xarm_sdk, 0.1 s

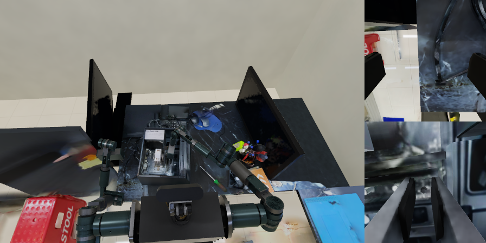R 516 53 39, 3 13 -99, 98 -20 0, 15. L 433 425 136, 3 -1 -100, 1 -100 1, 80. Camera -122 2 1393, 56 -3 -83, -6 -100 0
right.set_servo_cartesian([515.7, 52.6, 38.7, 179.7, -7.5, 78.8])
right.set_gripper_position(156)
left.set_servo_cartesian([432.9, 425.3, 135.6, 179.5, -2.0, 0.5])
left.set_gripper_position(850)

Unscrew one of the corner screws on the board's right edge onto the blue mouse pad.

right.set_servo_cartesian([516.3, 52.5, 38.6, 179.8, -7.5, 71.9])
right.set_gripper_position(134)
left.set_servo_cartesian([432.9, 425.2, 135.8, 179.5, -2.0, 0.5])
